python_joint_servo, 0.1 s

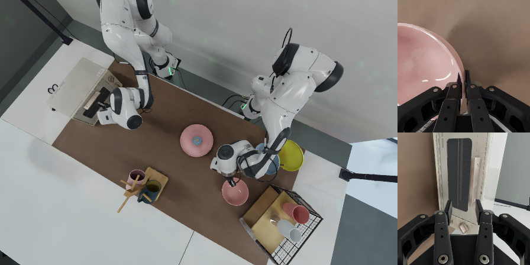R joints 27 11 -5 -109 -51 85 36, 529 -407 218, -3 -87 -50, 3 -50 87, 41. L joints -7 3 -2 -132 42 144 2, 573 429 75, 28 39 -88, -58 -66 -47, 6. Camera 570 216 967, -19 -10 -98, -46 89 0
right.servo_j([0.476, 0.190, -0.079, -1.898, -0.893, 1.481, 0.623])
right.gripper.move(0.041)
left.servo_j([-0.119, 0.050, -0.038, -2.306, 0.741, 2.506, 0.035])
left.gripper.move(0.006)

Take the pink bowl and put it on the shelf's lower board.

right.servo_j([0.463, 0.193, -0.105, -1.963, -0.984, 1.500, 0.687])
right.gripper.move(0.040)
left.servo_j([-0.096, 0.112, -0.005, -2.246, 0.798, 2.486, -0.055])
left.gripper.move(0.000)
